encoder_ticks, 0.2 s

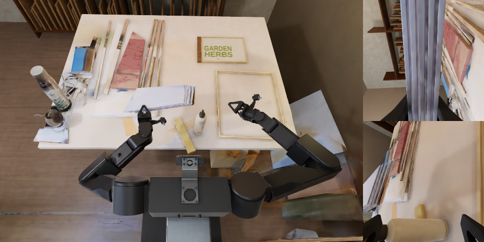R joints -63 69 78 -102 -133 -5 15, 488 -267 217, 67 63 -40, 10 -61 -79, 81. L joints 25 -38 -40 118 -41 -20 -59, 481 206 218, 99 13 -4, -5 2 -100, 23. Camera -153 45 1208, 49 -3 -87, -2 -100 2
1326,2833,2938,886,534,1989,2223,81,2328,1610,1594,3395,1579,1820,1375,23

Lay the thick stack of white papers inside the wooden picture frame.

1564,2745,2605,813,520,1839,2134,82,2422,1729,1571,3373,1577,1751,1328,0
